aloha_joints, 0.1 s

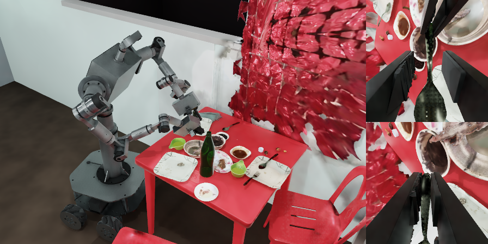R joints 154 -103 -79 -90 13 71 88, 471 10 136, 55 59 -59, -68 -8 -72, 11. L joints -3 95 -34 -89 -17 118 -10, 431 56 179, 57 0 -82, -78 -29 -55, 36. Camera 893 -1480 1259, -28 78 -56, 94 34 0
[-0.050, 1.657, -0.587, -1.555, -0.289, 2.057, -0.169, 0.49, 2.690, -1.794, -1.387, -1.562, 0.226, 1.240, 1.532, 0.15]

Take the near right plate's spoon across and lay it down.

[-0.060, 1.641, -0.565, -1.560, -0.318, 2.051, -0.191, 0.50, 2.687, -1.804, -1.398, -1.569, 0.208, 1.240, 1.541, 0.00]
